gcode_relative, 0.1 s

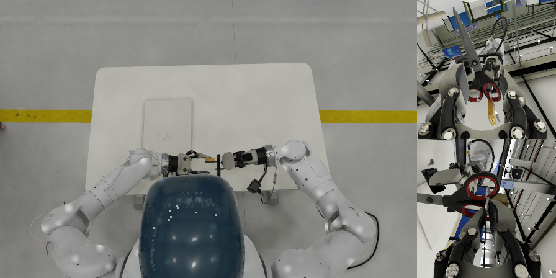R 368 -83 219, -19 98 -3, -17 0 99, 6. L 381 -28 141, 6 -98 -18, 96 0 29, 50. Camera 29 -18 1306, 36 -1 -93, 2 -100 2

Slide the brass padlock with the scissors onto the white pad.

T1 G91 G1 X0.0 Y0.0 Z0.0 A0.0 B0.0 C0.0 S0.0
T2 G91 G1 X-0.1 Y7.2 Z4.1 A-0.1 B-3.5 C-0.5 S58.6
